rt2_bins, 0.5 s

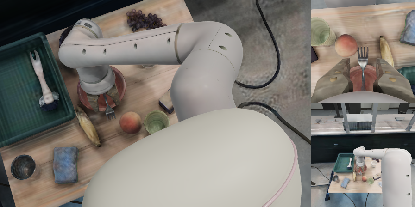R 496 30 145, -34 3 -94, 10 99 0, 49. Camera 122 33 1277, 27 -12 -96, -41 -91 0

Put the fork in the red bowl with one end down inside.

0 128 128 149 126 115 127 139
